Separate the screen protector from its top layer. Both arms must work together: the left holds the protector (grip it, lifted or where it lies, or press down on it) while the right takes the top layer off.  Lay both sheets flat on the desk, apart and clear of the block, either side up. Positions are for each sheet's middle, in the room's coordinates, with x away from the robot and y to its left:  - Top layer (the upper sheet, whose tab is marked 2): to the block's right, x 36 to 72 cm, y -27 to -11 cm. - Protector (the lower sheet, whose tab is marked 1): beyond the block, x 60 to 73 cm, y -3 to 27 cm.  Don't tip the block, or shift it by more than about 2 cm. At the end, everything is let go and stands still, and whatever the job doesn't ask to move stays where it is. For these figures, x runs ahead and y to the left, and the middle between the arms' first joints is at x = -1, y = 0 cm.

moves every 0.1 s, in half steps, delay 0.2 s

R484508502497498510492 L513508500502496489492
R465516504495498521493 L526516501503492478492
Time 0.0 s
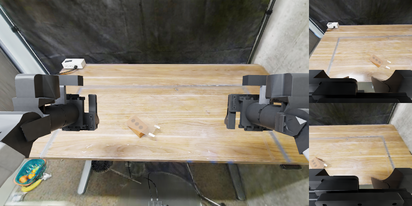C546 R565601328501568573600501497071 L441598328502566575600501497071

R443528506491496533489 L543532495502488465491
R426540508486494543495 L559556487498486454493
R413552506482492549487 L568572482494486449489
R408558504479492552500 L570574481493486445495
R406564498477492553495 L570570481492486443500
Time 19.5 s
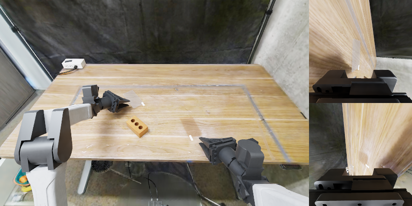C546 R543636330477544587509590457024 L462640387555546570535411531024

L503468486
L502468487
L502470489
L502480493
L501496496
L501508497
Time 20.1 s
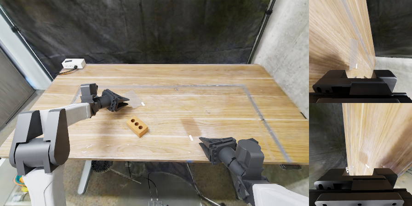C546 R543636330477544587509590457024 L462635386555544571535411529024

L501510497
L500506500
L500504500
L500504500
L500504500
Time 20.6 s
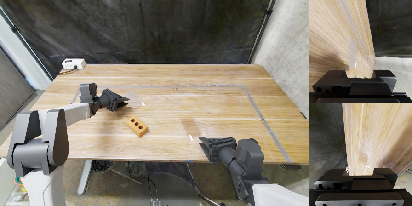C546 R543636330477544587509590457024 L462636386555545570535411529024

L500504500
L500504500
L500504500
hold
hold
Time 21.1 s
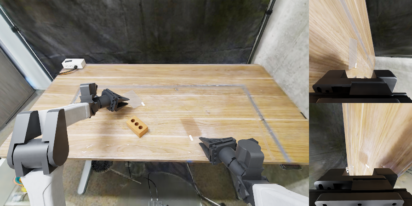C546 R543636330477544587509590457024 L462636386555545570535411529024

hold
hold
hold
hold
hold
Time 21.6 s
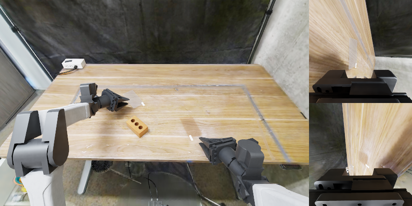C546 R543636330477544587509590457024 L462636386555545570535411529024

done
